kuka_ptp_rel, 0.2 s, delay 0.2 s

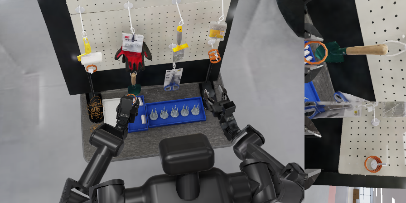R joints 0 -43 32 -99 -34 -16 -20, 525 -241 255, 98 19 1, 18 -98 4, 61. L joints -12 32 -29 -112 35 38 19, 543 127 225, 87 -27 -41, -33 -94 -10, 44. Camera -262 144 1761, 45 -6 -89, -14 -99 0

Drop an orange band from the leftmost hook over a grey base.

R: PTP_REL {A1 -0.96, A2 3.01, A3 -0.51, A4 3.42, A5 3.29, A6 -5.01, A7 -0.95}
R: GRIP(61.3)
L: PTP_REL {A1 -3.78, A2 -3.12, A3 -1.87, A4 3.79, A5 1.51, A6 5.85, A7 -0.18}
L: GRIP(0.0)
